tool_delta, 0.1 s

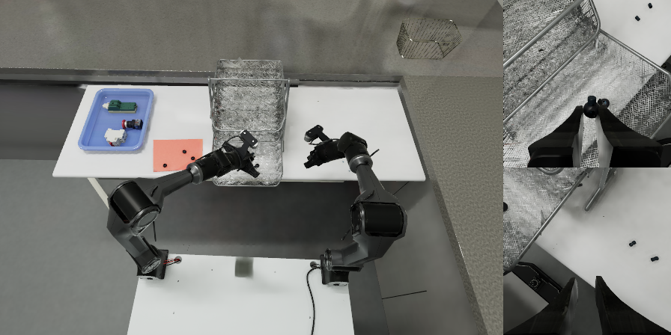R 217 841 502, -31 89 35, 80 4 60, 17. L -4 838 499, 39 75 54, 70 14 -70, 14. Camera 978, 0 88 48, 100 0 0

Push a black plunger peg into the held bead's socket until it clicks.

R472591513492479495499 L475496519496459515486
